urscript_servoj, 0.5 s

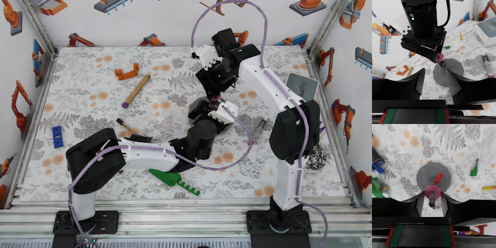R joints 24 113 106 -56 -11 -20, 408 -106 157, 32 35 -88, 73 -68 -1, 46. L joints -66 109 63 41 -48 22, 325 -87 184, 95 -29 -7, -29 -87 -41, 59. Camera -177 -3 948, 50 -1 -87, 0 -100 1
servoj([0.4244, 1.9764, 1.8493, -0.9843, -0.1999, -0.3527]) # right
rq_move(129) # right
servoj([-1.1534, 1.9026, 1.0927, 0.7226, -0.8445, 0.3867]) # left
rq_move(91) # left

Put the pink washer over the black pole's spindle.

servoj([0.4244, 1.9794, 1.8548, -0.9897, -0.1970, -0.3536]) # right
rq_move(91) # right
rq_move(89) # left
